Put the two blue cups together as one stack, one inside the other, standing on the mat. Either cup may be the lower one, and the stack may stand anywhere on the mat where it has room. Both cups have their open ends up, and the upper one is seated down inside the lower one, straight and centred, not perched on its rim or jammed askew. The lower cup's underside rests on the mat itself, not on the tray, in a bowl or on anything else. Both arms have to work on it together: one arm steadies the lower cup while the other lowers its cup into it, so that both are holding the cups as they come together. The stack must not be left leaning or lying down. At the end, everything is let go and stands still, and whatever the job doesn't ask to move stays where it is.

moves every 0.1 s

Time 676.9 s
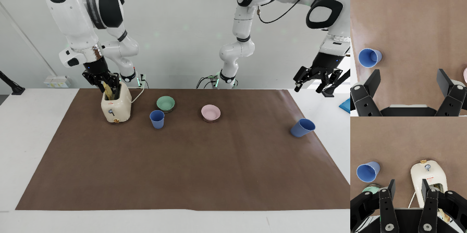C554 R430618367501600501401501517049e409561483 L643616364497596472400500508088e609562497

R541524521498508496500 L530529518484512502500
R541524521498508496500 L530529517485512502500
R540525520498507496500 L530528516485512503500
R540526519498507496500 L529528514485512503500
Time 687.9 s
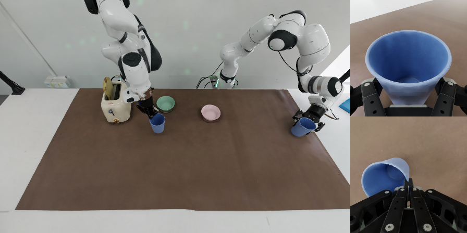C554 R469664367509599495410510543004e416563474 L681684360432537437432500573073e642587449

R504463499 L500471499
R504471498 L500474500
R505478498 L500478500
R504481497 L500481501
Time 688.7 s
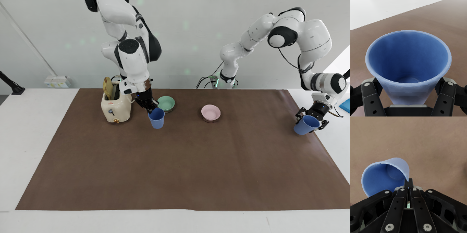C554 R469653367508599495410510542003e415563477 L681678359432537437432500573073e641585451

R504485498 L500483501
R504488499 L500485501
R504491499 L500486501
R504493499 L500487501
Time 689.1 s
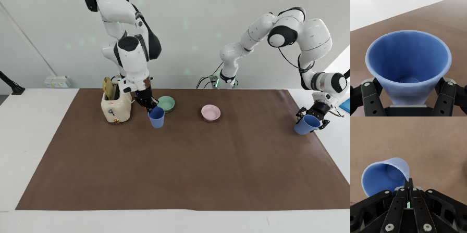C554 R469651367509599495410510542003e415562478 L681677359432537437432500573073e641584451

R504494499 L500487501
R504494499 L500488501
R503495498 L499492502
R502497498 L498496502
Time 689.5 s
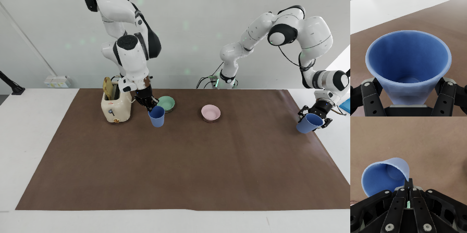C554 R469649367509599496410510543003e415562478 L682674359433537436431500572073e640583453

R502500498 L497501501
R502502498 L497503500
R502503498 L497503499
R501503498 L499502498
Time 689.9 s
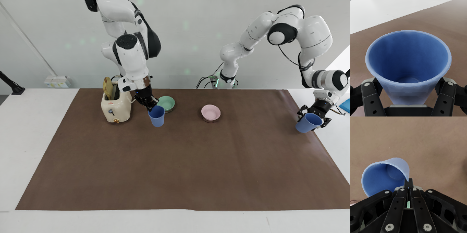C554 R469649367510599496410510543003e415562477 L680674360432537436431499572073e640583453

R501503498 L500501498
R501502498 L502501499
L502501499
L502501499
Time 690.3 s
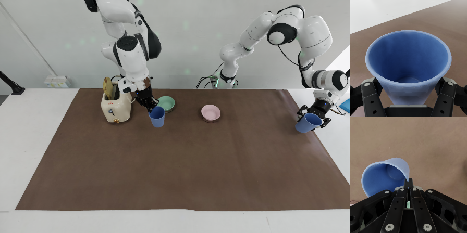C554 R470650366510599496410510543003e415563477 L680674360432537436431499573073e639583453

L502501499
L501501498
L501501498
L501501498
L501501498
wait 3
R502496500 L487500498499503499490
R505492500 L474500498499505499490
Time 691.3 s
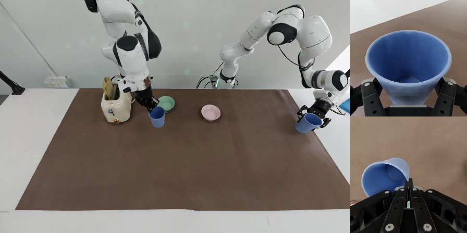C554 R470649366510599496410511543003e415563476 L680674359432537437432500573073e639583453

R507489499 L460500498500508500490
R508487500 L451500500500509500490
R509487500 L447499503500510500490
R509487499 L447497506500510499490
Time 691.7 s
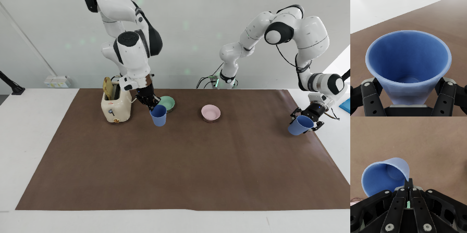C554 R472646366510599496410511541003e416563477 L667675357427537443438499578073e636582452

R510487499 L447496508500510499490
R510487498 L448496508500510499490
R511488498 L448496508500510499490
R512489497 L448497508500510499490
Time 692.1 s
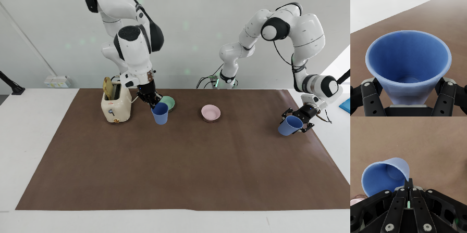C554 R474641366511599496409512541003e416563476 L652675357422537450446499584073e632579454

R513489497 L448497507500511499490
R514490497 L448497507500511499490
R515491497 L449497507500511499490
R515491496 L449498507500510499490
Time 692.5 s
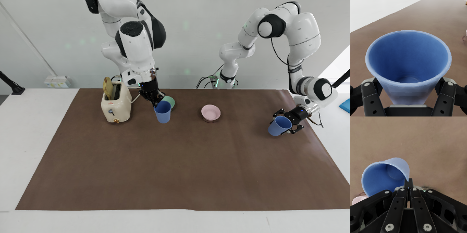C554 R478638365511599496409512541003e417563475 L636675356417536458455499589073e628577454

R516492496500502502497 L450498508500510499490
R516493495500502502497 L450498508500510498490
R516495495500502503497 L450498508500511498490
R516496495500503503497 L450497507500511498490
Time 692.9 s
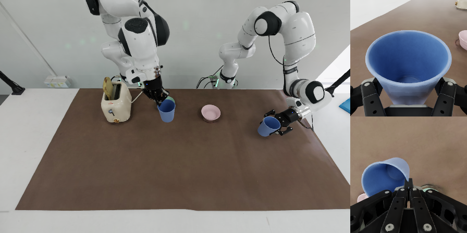C554 R483635365512599496409513541003e418564473 L621675356413536466463499593073e624576455

R516498494500503503497 L451497507500511499490
R515499494500503503497 L451498507500511499490
R515500493499502504497 L452498507500510499490
R515500493499502504497 L452498507500510498490
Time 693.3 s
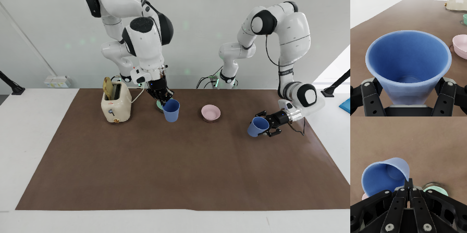C554 R488634364513599497410513541003e419565470 L606675355410536475473499596073e621576454

R515501493499502504497 L452498507500510498490
R514501493499502505497 L452497507500511498490
R513502493499502505497 L453497507500511499490
R513502492498502505497 L453498506500511499490
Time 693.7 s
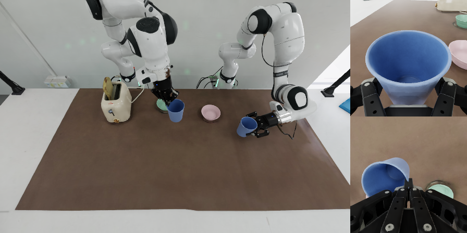C554 R493634364514599498410514541003e421567467 L591675356408536484482500598073e617576454

R513502492498503505497 L454498505501511498490
R513502492498503505497 L455498503501511498490
R514502492498503506497 L455498501501511498490
R514502492498502506497 L455498500501510498490
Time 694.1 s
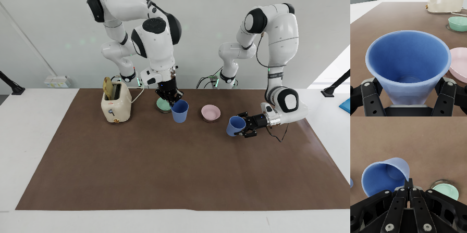C554 R498634363514599498410514541003e423568465 L576674357407536492492501600073e614576453

R514502492498502505497 L455500499502510498490
R514503491498502505497 L455502498502511498490
R514503491498502505497 L455503497502511498490
R514503491498502505497 L455504495502511498490
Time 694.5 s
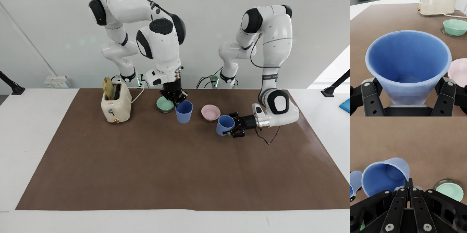C554 R503634362514599498410514541003e425570462 L561673358407536501502502600073e610576452

R515503492498503505497 L455505494503511498490
R515503492498503505497 L455506494503511498490
R514503492498503506497 L455506494503511498490
R514503492498502506497 L455506494502511498490
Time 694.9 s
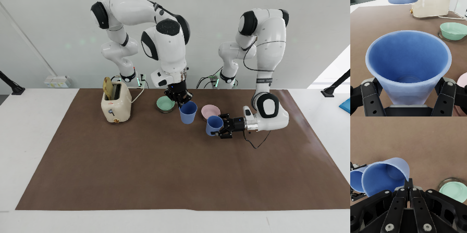C554 R508634362514599498410513541003e428572459 L547673357407536510512502599073e606579448

R515504491497502505497 L455507494502509498490
R515505491497502505497 L455508493502508498490
R515506491497502505497 L457514493502505498490
R515507492497503505497 L459518493502504498490
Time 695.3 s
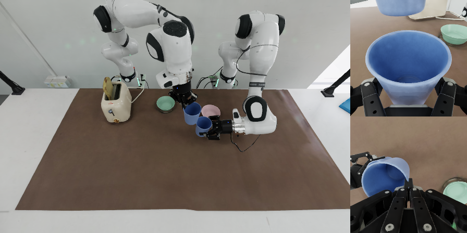C554 R513635361514599498410513541003e430575456 L533675357409537517519502598073e602582445

R515508492498503505497 L468524493502502499490
R515509492498503505497 L476527493
R514510492497502505497 L486528492
R513512492497502505497 L493526491
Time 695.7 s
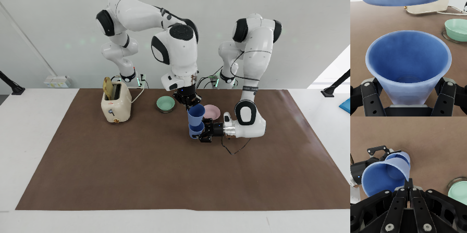C554 R517637360514599499410513541003e433577454 L526683358410539519520500598073e600586441

R511514493497502505497 L496517491
R510515493497502505497 L497509491
R508516494497503505497 L497502491
R506515494496503505497 L498502493
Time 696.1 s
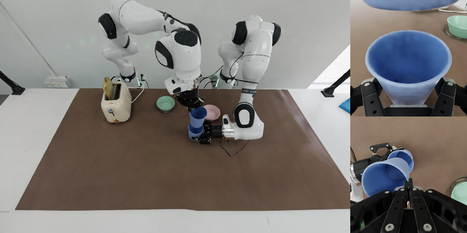C554 R520641360513599500410512541003e435580452 L525686357410539519520499598073e599588440

R504514493496503505497 L498502493
R503513493495502504497 L498502493
R502513494495502504497 L498502494
R501513494495502504497 L499501495
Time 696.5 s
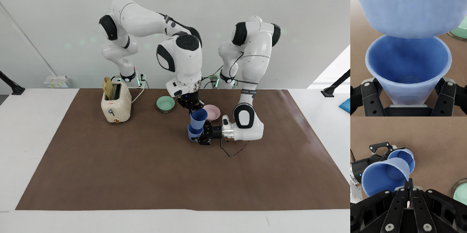C554 R521643359513599500410512542003e435581451 L525686356409538518520500598073e599589439

R500513496496502504497 L500501497
R499511497496502504497 L502501499
R499509497496502505497 L502501500
R499507497496502504497 L502502501
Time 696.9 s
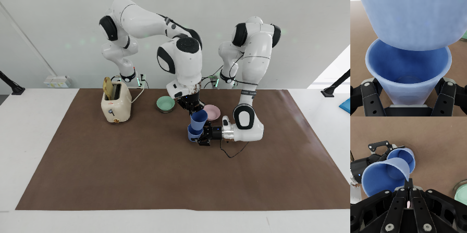C554 R521645359513599500410512542003e435581450 L524686355409537518520500598073e599589438

R499506497496502504497 L502502502
R499506497495502504497 L502502502
R499506497495502504497 L502502502
R499505499496502504497 L502502502
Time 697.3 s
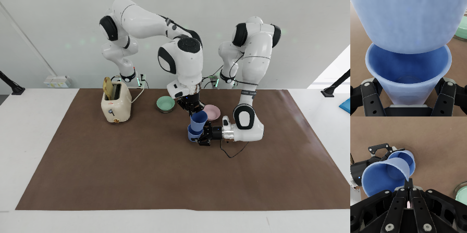C554 R521645358511599497410511542003e436581451 L524686355409537518520500598073e599589438

R499503501498501503497 L502502502
R498501501 L501502502
R497499499 L501502502
R496499498 L501502502
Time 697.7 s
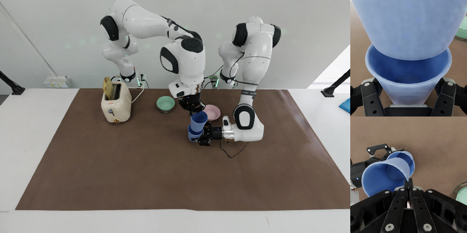C554 R521646358509599496410510543003e436581451 L525686355409537518520500598073e599589438

R497499499 L501502502
R499498500 L501502502
R500498501 L501502502
R500498502 L501502502
R500498501 L501502502
R500498501 L501502502
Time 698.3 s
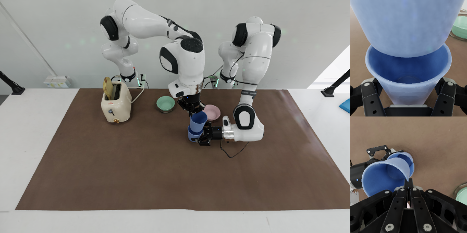C554 R521646358509599496410510543003e436581451 L525686355409537518520500598073e599589438

L501502502
L501501502
L501501502
L501502502
L501502502
R499510502 L501501502
R498520503 L501501502
R498532503 L501501502
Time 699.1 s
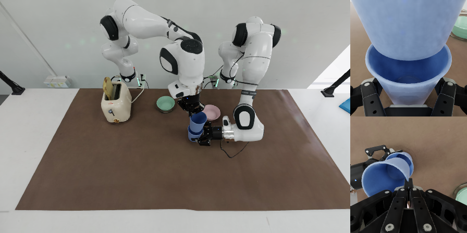C554 R520648358509600496410510543003e436581451 L525686355409537518520500598073e599589438

R499540502 L501501502
R499541501 L501501502
R499538501 L501501502
R500532500 L501501502
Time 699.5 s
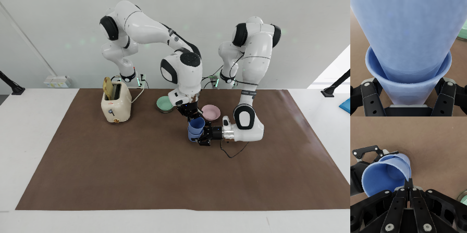C554 R520660359508600496410509543003e436581451 L525686355409537518520500598073e599589438

R501521499 L501501502
R501518499 L501501502
R501516499 L501501501
R501517499 L501501501
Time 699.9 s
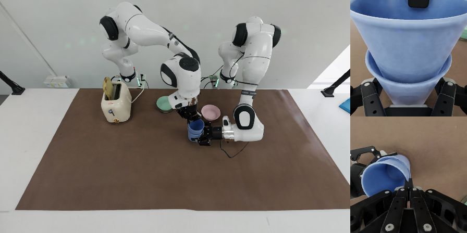C554 R520664359509600496410510543003e436581451 L525686355409537518520500598073e599589438

R501517499 L501501501
R501517500 L501501501
R501517500 L501501501
R501518500 L501502501
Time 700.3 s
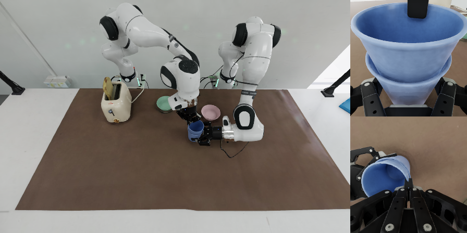C554 R520667359509599495410511543003e436581451 L524686355409537518520500598073e599589438

R501517500 L501502501
R501515500 L501502501
R501512500 L501502501
R500510500 L501502500
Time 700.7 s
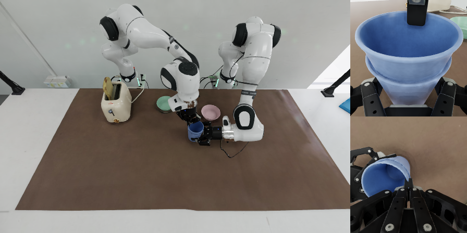C554 R520669359509599495410511543003e436581451 L524686355409537519520500598073e599589438

R500509500 L501502500
R500508500 L501502500
R500507500 L501502500
R500506500 L501501500
R500506500 L501501500
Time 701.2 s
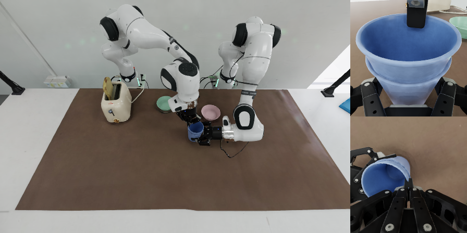C554 R520669359509599495410511543003e436581450 L524686355409537519520500598073e599589438

R500503500501499500518 L501501500500500499514
R499499501501500500518 L500500500500500499512
R499499501501500500522 L500500500500500499515
R500496499500500500509 L500499500500500499511
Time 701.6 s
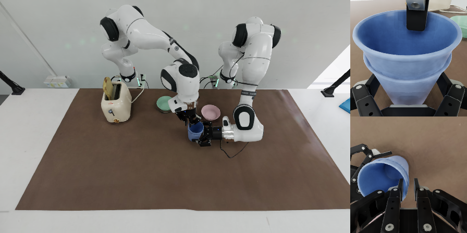C554 R520671359509600496410510543024e436582450 L525687355409537519520500598086e599590438

R501494498500500500505 L499496500
R501494498 L498493500
R501494498 L498492499
R502493498 L498492499
R502493498 L498492499
R501494498 L498493500
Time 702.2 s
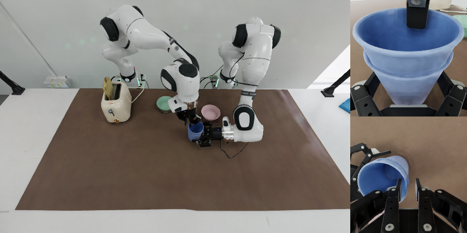C554 R520670359509600496410510543026e436582450 L525687355409537518520500598088e600590438

R501495498 L499494501
R501497499 L499496502
R501489500 L508497500
R501480500 L518497499
